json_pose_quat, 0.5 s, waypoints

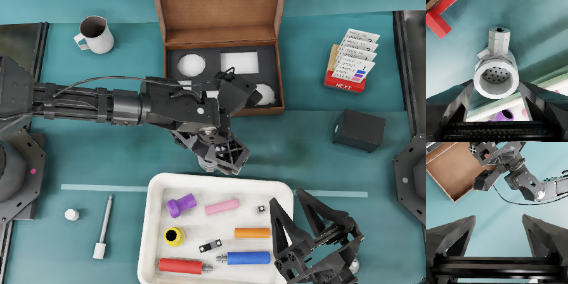R -77 -116 216, 85 51 -12, -36 74 57, 57. L 45 15 59, 1 0 -100, -52 -85 0, 52. Camera -159 -11 792, 30 3 -95, 2 -100 -2
{"right": {"position": [-0.077, -0.116, 0.216], "rotation": [0.555, 0.028, 0.749, 0.360], "gripper": 0.057}, "left": {"position": [0.045, 0.015, 0.059], "rotation": [0.000, 0.963, -0.271, 0.003], "gripper": 0.052}}

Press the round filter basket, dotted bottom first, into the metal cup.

{"right": {"rotation": [0.554, 0.030, 0.749, 0.362]}, "left": {"position": [0.044, 0.014, 0.044], "rotation": [-0.001, 0.961, -0.277, 0.001], "gripper": 0.011}}
